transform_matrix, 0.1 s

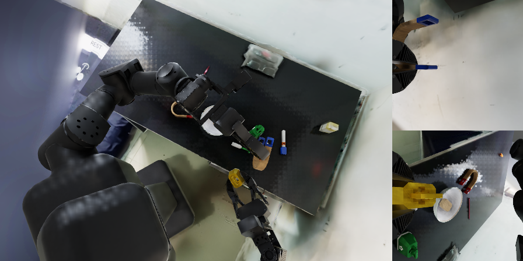R 340 -56 121, 15 87 -48, 94 2 34, 40. L 400 -19 294, 31 -94 -14, -7 -17 98, 6. Camera 228 19 808, 11 19 -98, 87 -49 0
right matrix: -0.302 0.942 0.149 0.340 0.500 0.024 0.866 -0.056 0.811 0.336 -0.478 0.121; gripper: 0.040
left matrix: 0.949 -0.075 0.307 0.400 0.292 -0.166 -0.942 -0.019 0.122 0.983 -0.135 0.294; gripper: 0.006

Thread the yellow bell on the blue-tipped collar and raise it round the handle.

right matrix: -0.303 0.941 0.149 0.339 0.501 0.024 0.865 -0.056 0.811 0.336 -0.479 0.121; gripper: 0.000
left matrix: 0.969 -0.203 0.143 0.340 0.122 -0.111 -0.986 -0.037 0.216 0.973 -0.083 0.299; gripper: 0.000
